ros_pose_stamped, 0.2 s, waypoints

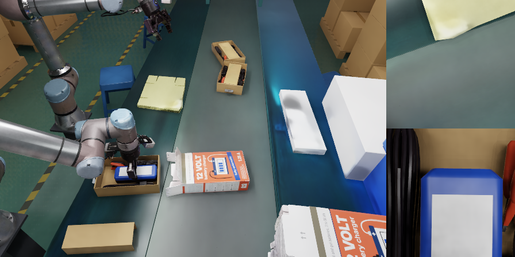R 461 -2 68, -1 0 -100, -21 98 0, 64. L 509 512 423, 47 -17 -87, 35 94 0, 87. Camera 789 -594 961, -10 70 -71, 99 14 0
right_pose: {position: {x: 0.4612, y: -0.0024, z: 0.0677}, orientation: {x: 0.106, y: -0.994, z: 0.001, w: 0.003}}
right_gripper: {position: 0.0643}
left_pose: {position: {x: 0.5088, y: 0.5120, z: 0.4231}, orientation: {x: 0.170, y: 0.951, z: -0.046, w: 0.254}}
left_gripper: {position: 0.0873}

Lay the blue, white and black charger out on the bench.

right_pose: {position: {x: 0.4482, y: -0.0339, z: 0.1317}, orientation: {x: 0.106, y: -0.994, z: 0.002, w: 0.002}}
right_gripper: {position: 0.0233}
left_pose: {position: {x: 0.5089, y: 0.5120, z: 0.4230}, orientation: {x: 0.170, y: 0.951, z: -0.046, w: 0.254}}
left_gripper: {position: 0.0876}
